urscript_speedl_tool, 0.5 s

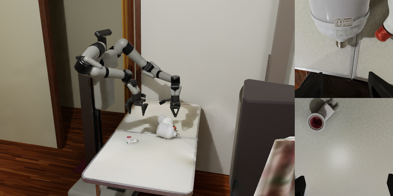R -67 678 1578, 1 100 -3, 93 -2 -38, 89. L 193 750 1715, 3 97 -23, 16 22 96, 49. Camera 914, 0 34 94, 100 0 0

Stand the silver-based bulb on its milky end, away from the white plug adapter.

speedl(in_tool([0.000, 0.000, 0.000, 0.00, 0.00, 0.00]), a=5) # right
rq_move(2) # right
speedl(in_tool([-0.009, -0.006, 0.044, 0.03, -0.01, -0.01]), a=5) # left
rq_move(112) # left
